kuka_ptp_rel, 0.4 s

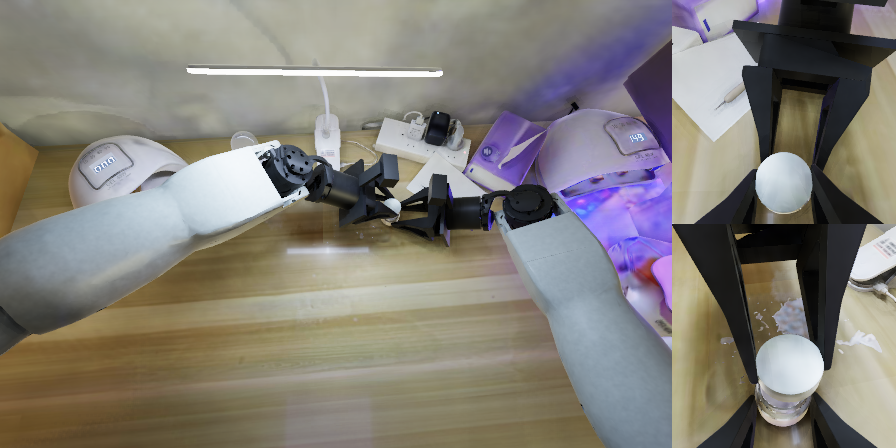R joints -8 -31 16 73 -7 7 70, 548 -213 15, 18 88 -45, 98 -19 1, 33. L joints 46 18 -78 -69 30 10 37, 554 -191 46, -1 -83 -56, -100 2 0, 32. Camera 309 -84 559, 38 -1 -92, -3 -100 1

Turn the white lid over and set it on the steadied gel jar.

R: GRIP(28.3)
L: PTP_REL {A1 -0.36, A2 -0.27, A3 -0.32, A4 0.46, A5 -0.35, A6 -0.60, A7 -0.37}
L: GRIP(24.2)
